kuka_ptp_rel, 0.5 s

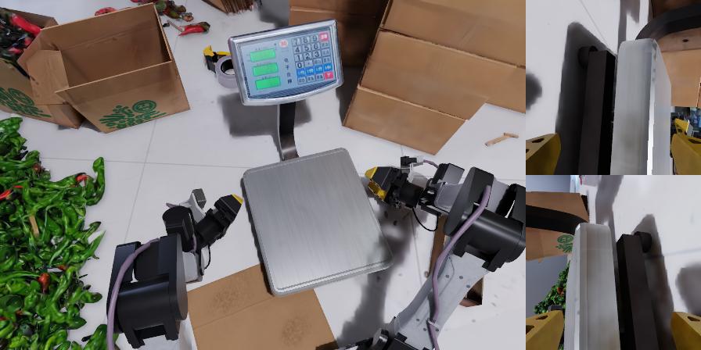R joints -45 136 69 -4 -71 8, 396 -356 75, 74 60 -29, -10 -34 -94, 71. L joints -5 129 46 51 46 -55, 422 28 82, 52 -77 -37, 6 -40 91, 73. Camera 97 23 896, 44 -11 -89, -28 -96 -2

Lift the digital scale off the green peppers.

R: PTP_REL {A1 0.03, A2 -0.17, A3 -0.80, A4 1.88, A5 -0.09, A6 1.23}
R: GRIP(71.8)
L: PTP_REL {A1 0.15, A2 4.62, A3 3.66, A4 3.56, A5 1.01, A6 -3.37}
L: GRIP(72.3)
